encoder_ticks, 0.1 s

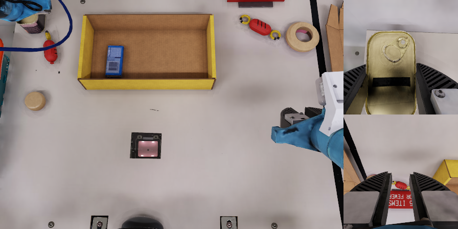R joints 3 61 -43 1 44 -1, 275 -266 289, 54 4 -84, -7 100 0, 26. L joints 4 129 -107 -1 42 2, 573 330 185, 51 3 -86, 5 -100 0, 53. Camera 122 -29 834, 27 1 -96, 0 -100 -1
2083,2737,1558,2056,2552,2042,26,2093,3521,832,2031,2520,2075,53

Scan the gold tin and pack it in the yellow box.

2083,2737,1558,2056,2552,2042,26,2090,3524,820,2035,2534,2070,12
